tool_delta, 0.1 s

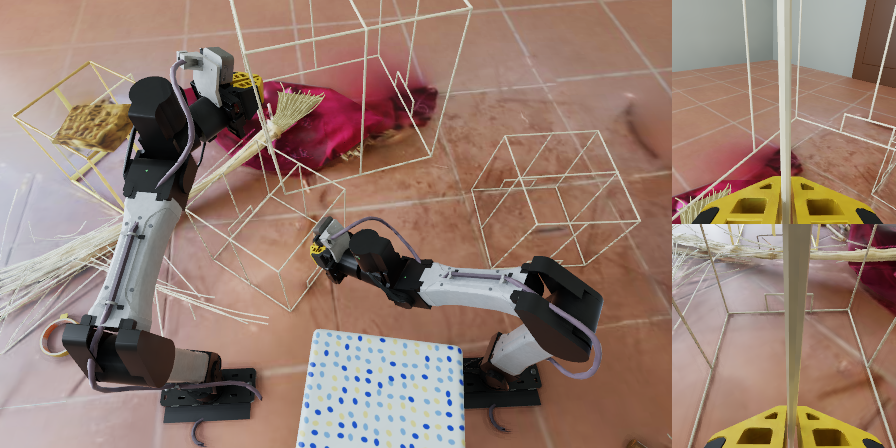R -41 793 389, -75 41 51, 56 -1 83, 3. L -135 478 544, 66 -1 75, 75 -5 -66, 3. Camera 948, 0 87 49, 100 0 0

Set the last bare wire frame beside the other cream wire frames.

R519502495501503500497 L500500500500500500497
